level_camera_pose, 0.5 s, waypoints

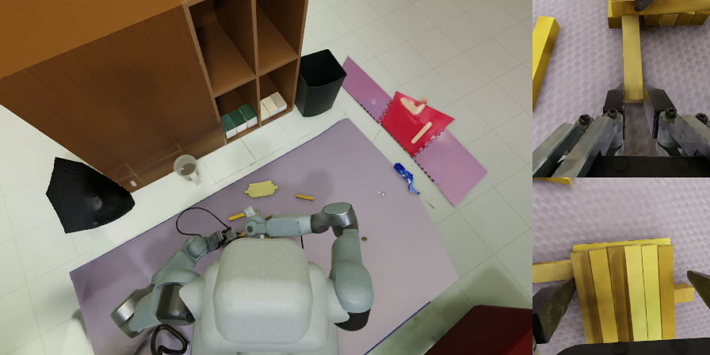R -28 1471 298, 9 97 23, 87 -19 46, 101. L -144 1490 243, 57 76 30, 47 0 -88, 16. Camera 1505, -1 94 35, 100 1 0
R493868325509597523587481546101 L464872311557576530547500412016

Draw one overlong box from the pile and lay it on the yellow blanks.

R492862324509597523587481546101 L450867305557577530547500412012
